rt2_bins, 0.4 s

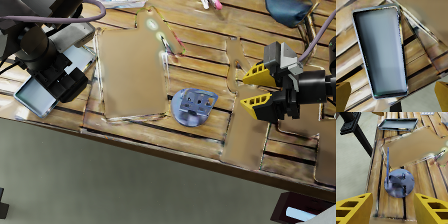R 280 -197 128, -10 86 -50, 97 -2 -23, 44. L 261 159 86, 11 -11 -99, -55 -83 3, 94. Camera 0 3 846, 28 -8 -96, 17 -98 13

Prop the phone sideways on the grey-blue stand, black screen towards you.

0 128 128 128 128 128 128 133 126 137 127 137 131 142 0
